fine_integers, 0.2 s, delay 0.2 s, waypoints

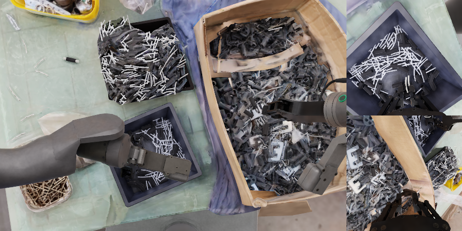R 311 -151 179, 10 57 -82, 14 81 58, 19. L 220 106 30, -4 -17 -98, -98 21 0, 11. Camera 163 29 1059, 15 1 -99, 4 -100 0
31065,-15128,17937,2623,29315,9271,1922,21965,10599,3009,18838,-23331,1688,1133

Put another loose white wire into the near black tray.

31072,-15153,17958,2481,29300,9355,2037,22116,10893,4831,18806,-23349,1667,1046
